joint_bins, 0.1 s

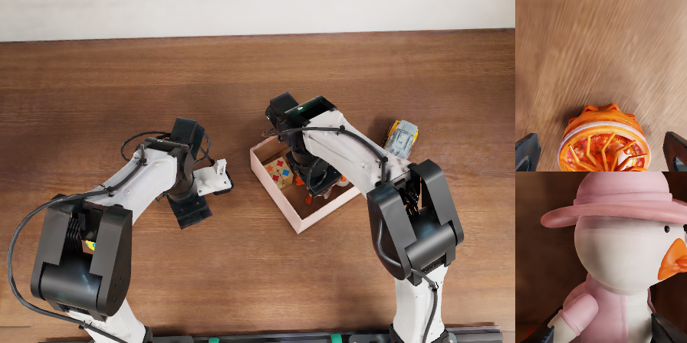R joints 28 119 90 -68 11 88, 332 -107 58, -4 -21 -98, -85 -50 14, 47. L joints -15 107 63 -47 -1 51, 300 167 22, -1 0 -100, -91 -41 1, 78. Camera 20 16 901, 37 0 -93, -3 -100 -1

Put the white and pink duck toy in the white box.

128 128 127 129 128 128 93 128 128 128 128 128 128 201
